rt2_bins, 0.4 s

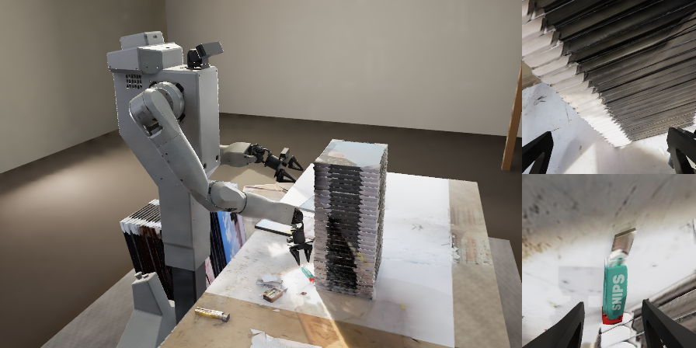R 519 132 54, 27 -19 -94, 73 68 7, 46. L 443 258 419, 93 2 -38, -12 -93 -34, 89. Camera 984 -1643 1142, -33 88 -34, 94 35 0

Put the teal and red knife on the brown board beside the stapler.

0 134 125 121 131 123 128 127 128 128 128 128 128 128 2
